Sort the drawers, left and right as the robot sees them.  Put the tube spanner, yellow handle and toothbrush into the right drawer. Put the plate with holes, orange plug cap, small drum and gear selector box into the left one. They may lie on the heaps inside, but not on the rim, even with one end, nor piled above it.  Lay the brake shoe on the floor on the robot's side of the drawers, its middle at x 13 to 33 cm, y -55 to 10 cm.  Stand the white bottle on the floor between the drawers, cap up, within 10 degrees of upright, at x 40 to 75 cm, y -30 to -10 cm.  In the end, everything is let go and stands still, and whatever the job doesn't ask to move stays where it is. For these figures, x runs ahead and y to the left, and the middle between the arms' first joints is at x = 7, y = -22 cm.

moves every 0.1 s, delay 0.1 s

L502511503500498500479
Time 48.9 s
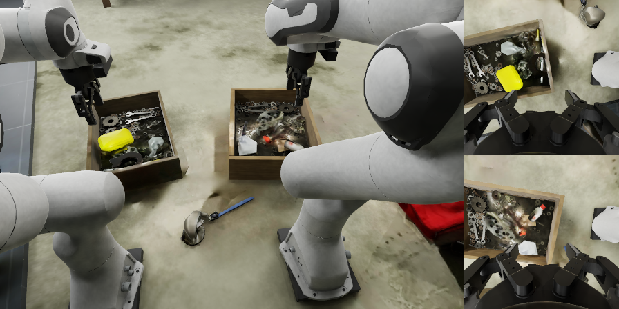C546 R549626428499600500512500401085e563541310 L405625408500600501512501401085e420541290

L504522507500496500479
L506536510499493500480
L509549512498491500494
L511555513497490499500
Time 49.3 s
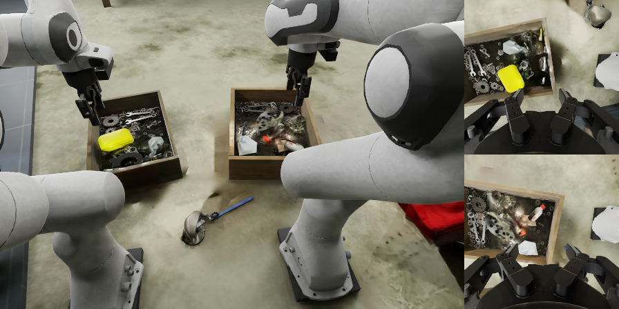C546 R549626428499600500512500401085e563541310 L405631410499600503516503401064e420540293

L511557515497489498500
L511557515497489498500
L510554515497489498500
L510552513497489498500
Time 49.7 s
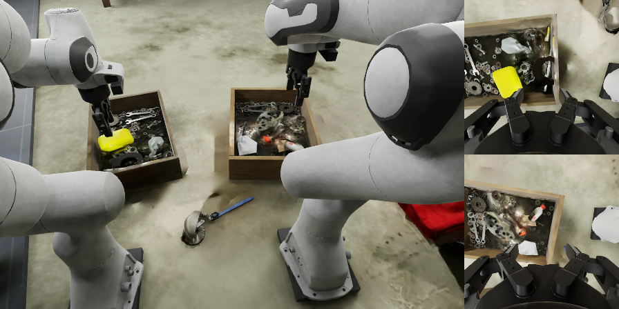C546 R549626428499600500512500401085e563541310 L408645414499600502525502403064e419537303

L509547511497490499500
L507541509497492499500
L506535507498493499500
L504529506498494499500
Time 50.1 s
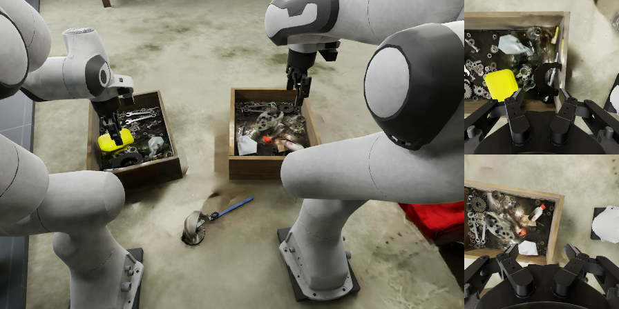C546 R549626428499600500512500401085e563541310 L410657418499600500532500405064e418534314

L503522504499495499500
L502519502499496499500
L502516501499496499500
L502516500499497499500
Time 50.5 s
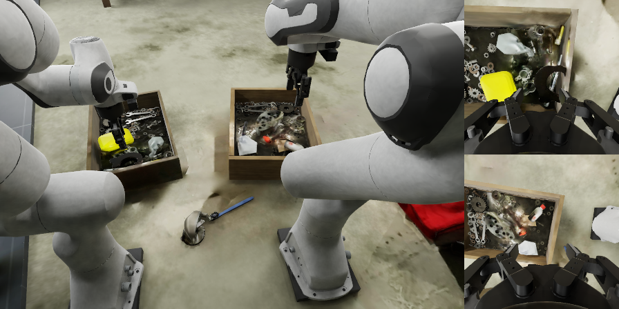C546 R549626428499600500512500401085e563541310 L410661419499600500535500406064e417534320

L502517500499497499500
L502518499499497499500
L502519499499497499500
L502516498499498499500
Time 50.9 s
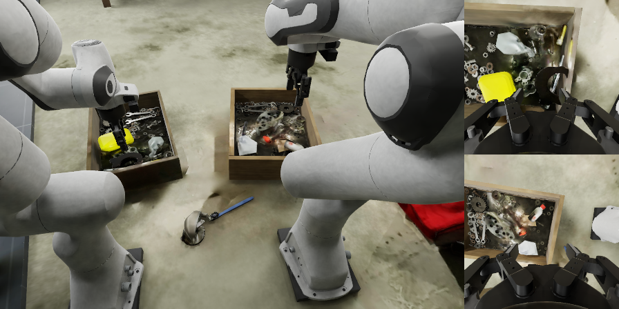C546 R549626428499600500512500401085e563541310 L410664419500600500535500406064e417533323

L502513498
L502510498
L502508498
L501507498
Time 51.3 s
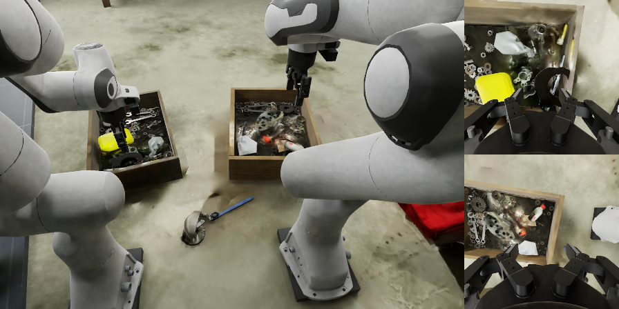C546 R549626428499600500512500401085e563541310 L411665419500600500535500407064e417533324

L501507498
L501505499
L501503499
hold
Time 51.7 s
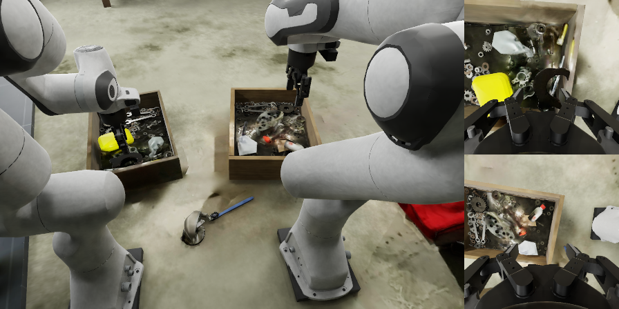C546 R549626428499600500512500401085e563541310 L411667419500600499537499407064e417533325

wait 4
L499502500
L499505500500499500500
L499508500
L499511499
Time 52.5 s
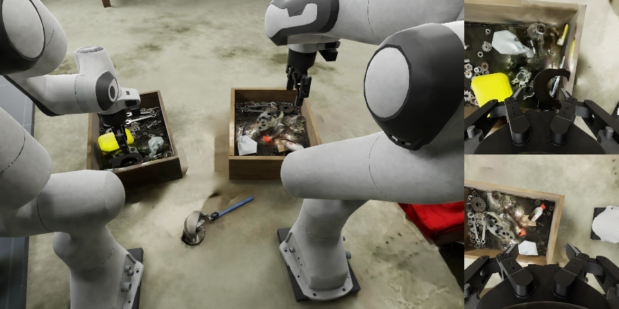C546 R549626428499600500512500401085e563541310 L411667419500600499537499407064e417533326

L499513499499498500500
L499513499
L499511499
L499511500
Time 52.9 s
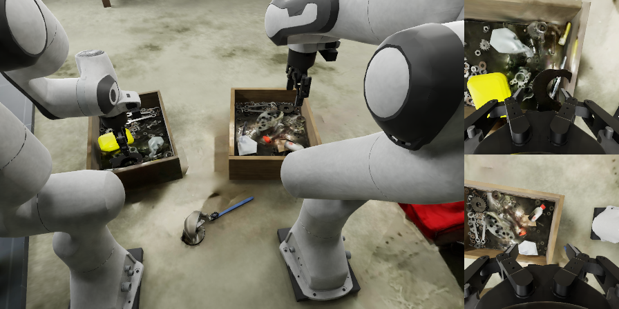C546 R549626428499600500512500401085e563541310 L411670419501600499539499408064e417534329

L499511500
L499511500
L499512499
L499511499
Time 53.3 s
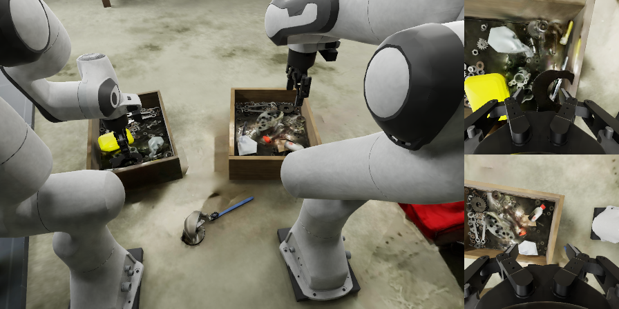C546 R549626428499600500512500401085e563541310 L411673419501600499539499408064e416534331

L499511499
L499512499
L499512499
L499512499
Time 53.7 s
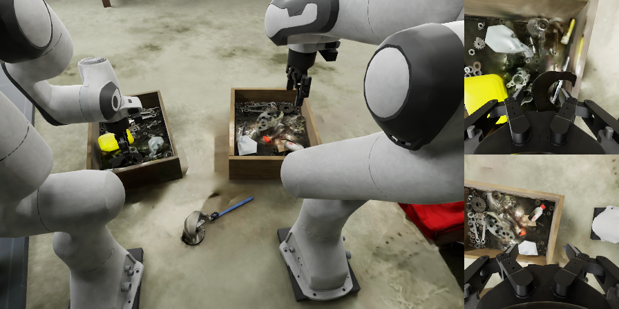C546 R549626428499600500512501401085e563541310 L411675419501600499539499408064e416534334

L498512499
L498512499
L498509499
L498507499
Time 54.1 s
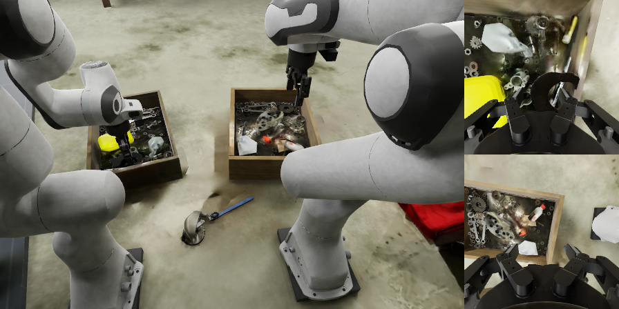C546 R549626428499600500512501401085e563541310 L411678419501600499540499408064e415534337

L498504499
L498502500
L498502500
L498501500
L498502500
L498502500
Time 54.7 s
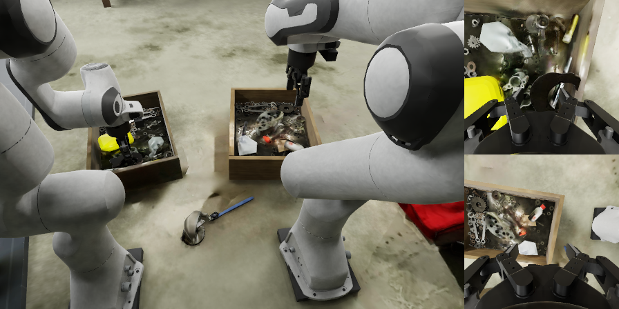C546 R549626428499600500512501401085e563541310 L411679419501600499540498408064e415534338

hold
hold
hold
hold
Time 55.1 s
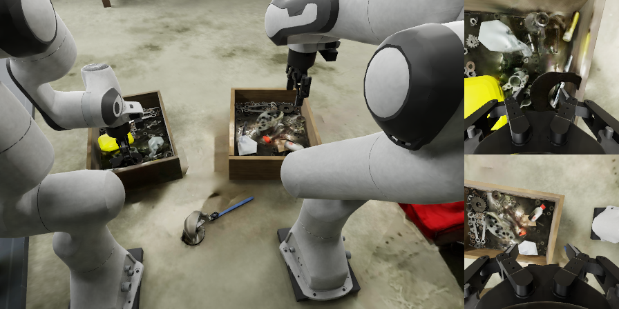C546 R549626428499600500512501401085e563541310 L410679419500600499539499408064e415535338

hold
hold
L500499500500500500460
L500499500500500500460
L500499500500500500460
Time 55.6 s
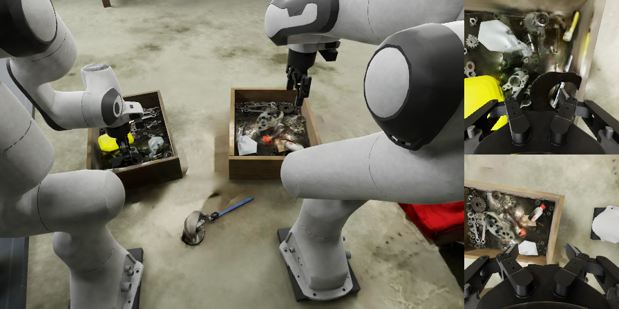C546 R549626428499600500512501401085e563541310 L410679419500600499539499408050e415535338

L500499500500500500460
L500499500500500500460
L500499500500500500460
L500499500500500500460
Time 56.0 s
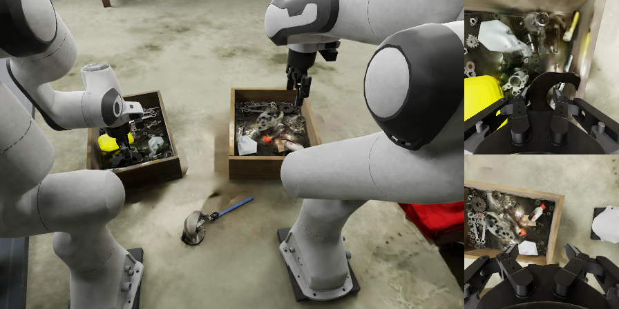C546 R549626428499600500512501401085e563541310 L410679419500600499539499408042e415535338

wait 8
L500493502
L499488503
L498481505
L498476506501499500490
L496462509502494502490
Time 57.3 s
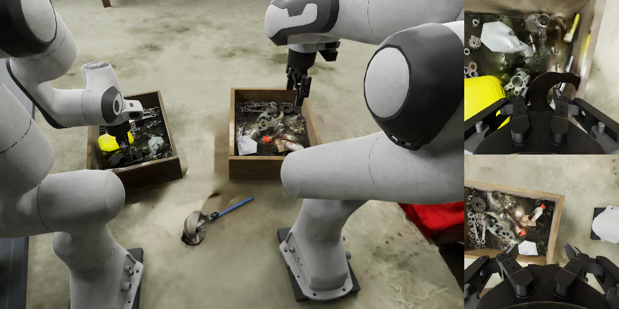C546 R549626428499600500512501401085e563541310 L410677420500600498539498408042e415534336

L495451511503490503490
L493436514504486505490
L492425516504484506490
L492418517505482507490
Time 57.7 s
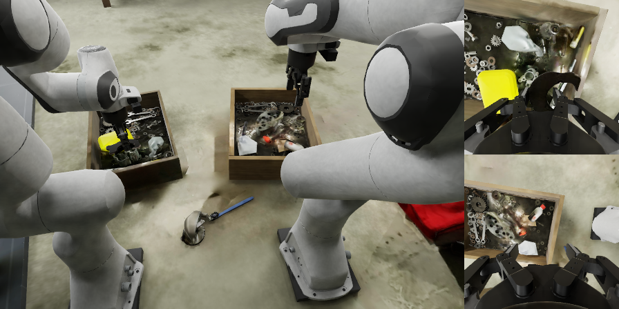C546 R549626428499600500512501401085e563541310 L409663425497600501550502414042e417534328

L493416517505481508490
L499423509506479508490
L505431501505478508490
L515450487505478508490
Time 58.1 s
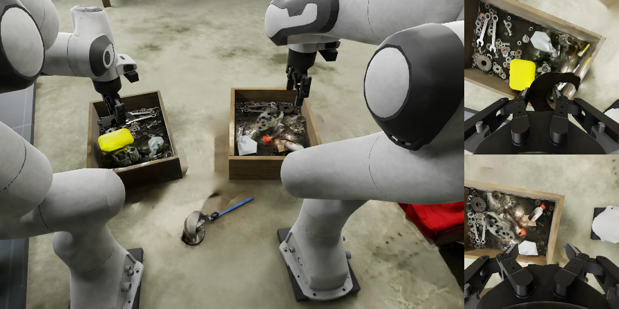C546 R549626428499600500512501401085e563541310 L407640430488599505567512427042e422534315

L523466475505479508490
L528484466504482507490
L529496459504485506490
L528504456504487505490
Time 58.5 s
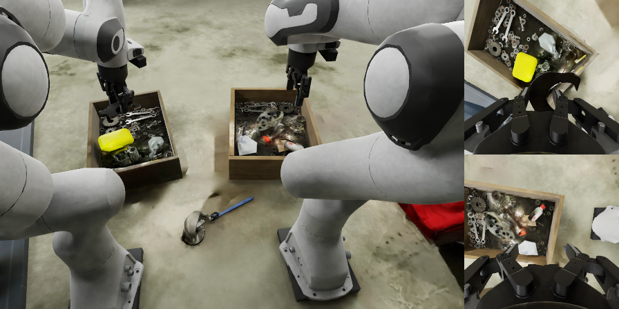C546 R549626428499600500512501401085e563541310 L415631424479598505579520443042e427537304

L529508454504487504490
L531510453504488503490
L533509453504488502490
L533509454504489502490
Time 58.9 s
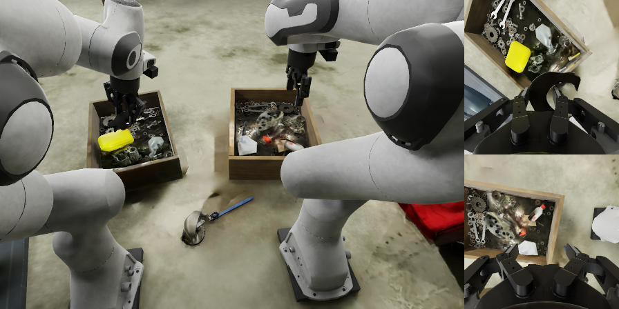C546 R549626428499600500512501401085e563541310 L423634412472596505585527454042e430541294

L533509454505489502490
L532509456505489502490
L532513456505488502490
L531516457505487502490
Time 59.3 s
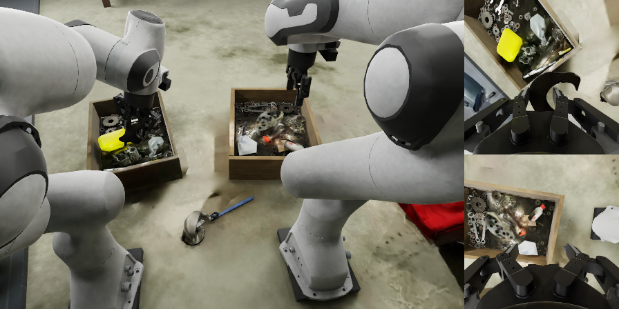C546 R549626428499600500512501401085e563541310 L432637401467594504588532466042e431546284

L529519459505487502490
L525526464505487503490
L522533468505486503490
L519537471504486502490
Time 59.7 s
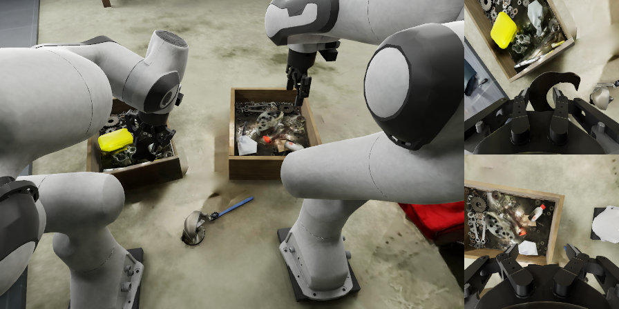C546 R549626428499600500512501401085e563541310 L440644391461592503590539481042e432551278

L514542478504486502490
L511546485504487501490
L510550490503487501490
L508554494501487500490
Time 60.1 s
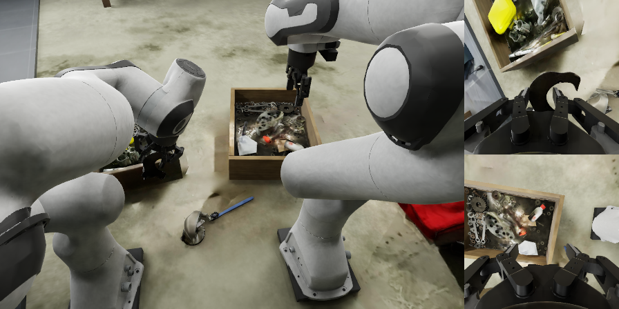C546 R549626428499600500512501401085e563541310 L442655385455589504589545496042e436551279

L507556496500487500490
L508557497499486499490
L508558496499486498490
L509557495499486498490e529483567
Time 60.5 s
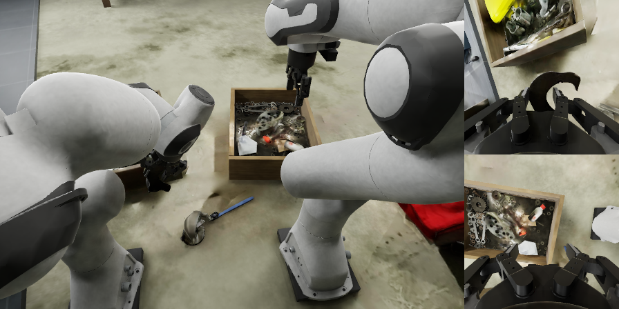C546 R549626428499600500512501401085e563541310 L441670385450587502586550509042e444548289

L510552496499487498490e527488565
L511538497498490498490
L511531498499492497490
L511525500499493498490
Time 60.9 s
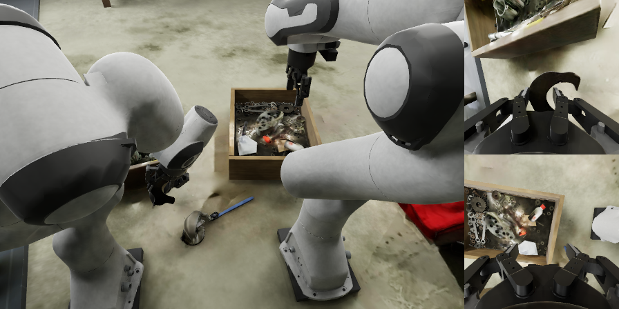C546 R549626428499600500512501401085e563541310 L441683384449586497584551519042e453546304

L509523500500494498490
L507520499500494499490
L507514500500496498490
L507512500499497498490
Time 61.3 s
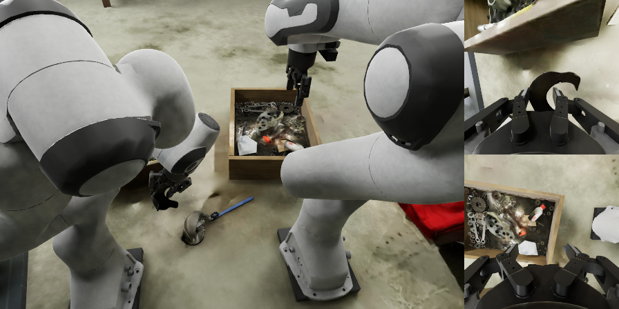C546 R549626428499600500512501401085e563541310 L442689384448585495582552523042e457547311

L507510499499498497490
L507511499499498497490
L506511498499498497490e507503508
L506512498499498497490e508504508
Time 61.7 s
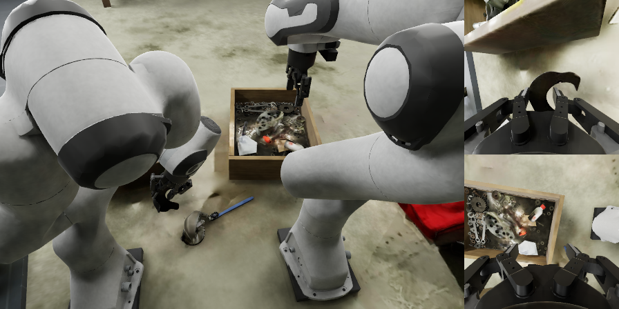C546 R549626428499600500512501401085e563541310 L442692384447585495582552523042e459548314

L506511498499498497490
L505508500500499497490
L504505501
L504502502
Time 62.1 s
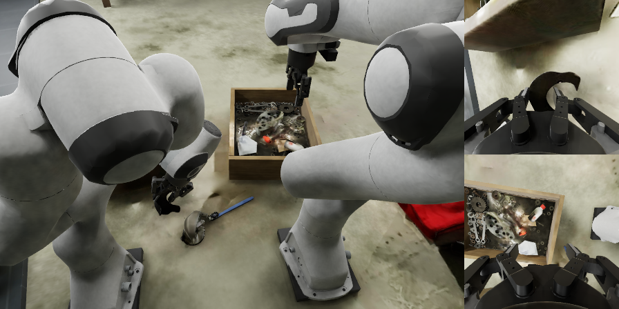C546 R549626428499600500512501401085e563541310 L442694384448585494582552524042e461548315

L503502501
L503501501
L503501501
L502501501
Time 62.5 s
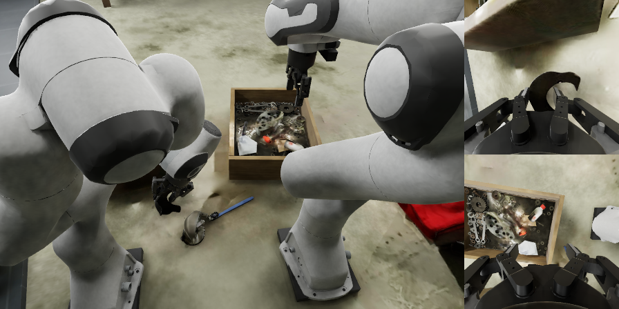C546 R549626428499600500512501401085e563541310 L443694384449586494583551525042e461548316

hold
hold
hold
hold
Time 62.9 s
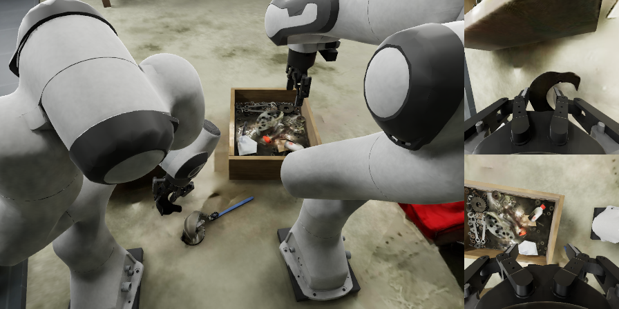C546 R549626428499600500512501401085e563541310 L444694384450587494583550525042e461548316

hold
L499500501500500501520
L499500501500500501520
L499500501500500501520
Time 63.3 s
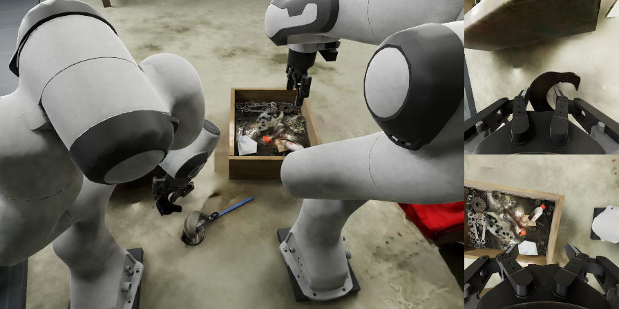C546 R549626428499600500512501401085e563541310 L444694384450587493583550524046e461549316

L499500501500500501516
hold
hold
hold
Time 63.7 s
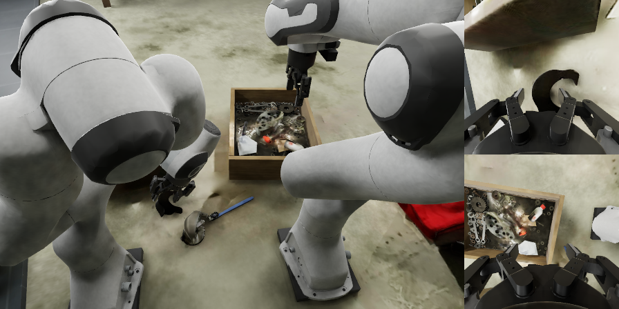C546 R549626428499600500512501401085e563541310 L443695384450586494583550524062e461549316

hold
hold
hold
hold
hold
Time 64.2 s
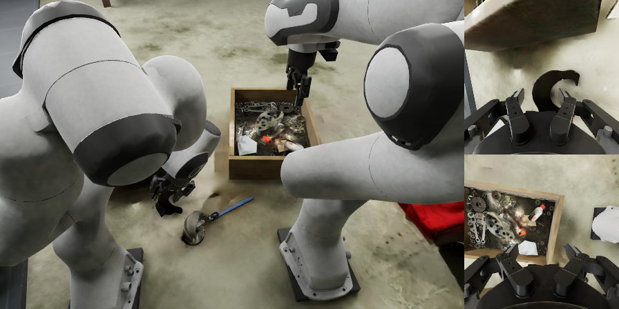C546 R549626428499600500512501401085e563541310 L443695384450586494583550524062e461549315

R512500503 L500488500
R523500506 L500477500500501499500
R537500510500501500500 L507472500499506497500
R549500514 L513473498498511496500
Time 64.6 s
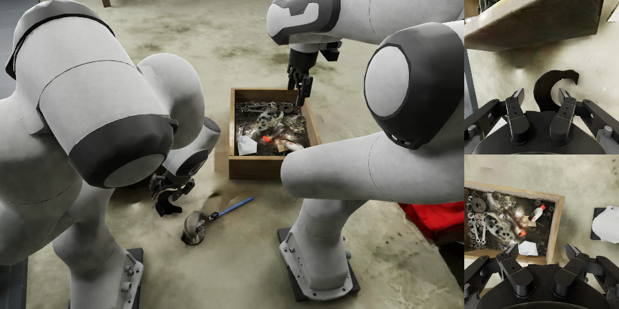C546 R552626428498600500511501401085e563541310 L444690385450587493583550524062e459548312

R553500516500501499500 L517479493497514495500
R554502518 L515487490496515495473
R553503519499501498500 L512493490495515495473
R553504520498501497500 L509498489495515495474
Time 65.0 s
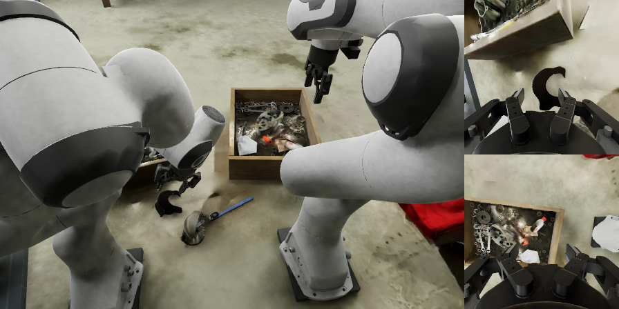C546 R567625431497600502509503400085e563540311 L451684386454589499588546512048e453546306

R553505521498501497500 L509501489494515494488e479488503
R553505521497501497500 L511503489494516493500
R554505521497501497500 L514505489494517492500
R554505520497500497500 L517506488494517492500
